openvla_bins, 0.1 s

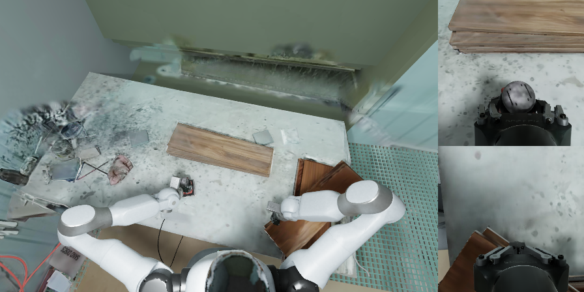R 283 392 1216, -10 42 90, 32 -84 43, 0. L -193 215 1291, 12 -8 99, 97 22 -10, 63. Camera 1355, 1 -47 -88

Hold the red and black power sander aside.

134 134 124 128 128 128 0 110 124 129 127 128 127 55
